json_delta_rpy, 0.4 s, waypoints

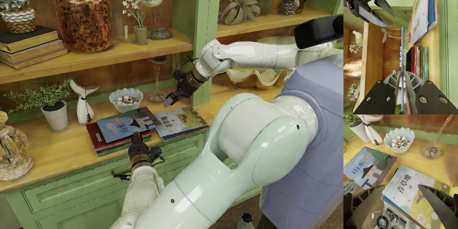R 582 32 124, 49 36 -80, 42 -90 -15, 78. L 519 226 72, 96 -28 1, 0 -2 -100, 5. Camera -216 481 677, 72 -41 -56, -49 -87 0

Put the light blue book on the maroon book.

{"right": {"position": {"x": 0.2, "y": 0.1, "z": -0.1}}, "left": {"position": {"x": 4.1, "y": 43.1, "z": -20.1}, "rotation": {"roll": 1.0, "pitch": 0.1, "yaw": -0.1}, "grip": 0.00}}
